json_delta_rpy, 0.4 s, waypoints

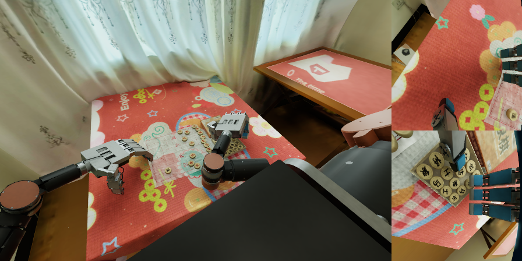R 478 -440 29, -20 -17 -96, -4 98 -17, 22, tips -98 -68 134, -92 -101 129, -67 -117 126, -41 -132 121. L 526 47 32, -3 24 -97, 78 -60 -17, 145, tips -104 36 147, -159 207 126, -127 221 126, -95 234 127. Base. Head -32 46. Camera 120 -32 613, 60 -36 -71, -52 -85 0

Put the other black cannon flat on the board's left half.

{"right": {"position": {"x": 2.9, "y": 5.5, "z": -1.5}, "rotation": {"roll": 2.8, "pitch": -3.5, "yaw": -0.9}, "grip": 0.18, "thumb": {"thumb_x": 0.1, "thumb_y": -0.9, "thumb_z": -0.6}, "index": {"index_x": 0.1, "index_y": 0.2, "index_z": -0.1}, "middle": {"middle_x": 0.1, "middle_y": 0.2, "middle_z": -0.1}, "ring": {"ring_x": 0.1, "ring_y": 0.2, "ring_z": -0.1}}, "left": {"position": {"x": -0.1, "y": 0.0, "z": 0.2}, "rotation": {"roll": 0.1, "pitch": 0.0, "yaw": 0.0}, "thumb": {"thumb_x": -0.6, "thumb_y": -0.2, "thumb_z": 0.0}, "middle": {"middle_x": -0.1, "middle_y": 0.2, "middle_z": -0.1}, "ring": {"ring_x": -0.2, "ring_y": 0.3, "ring_z": -0.2}}, "head": {"pan": 0.1, "tilt": -0.1}}
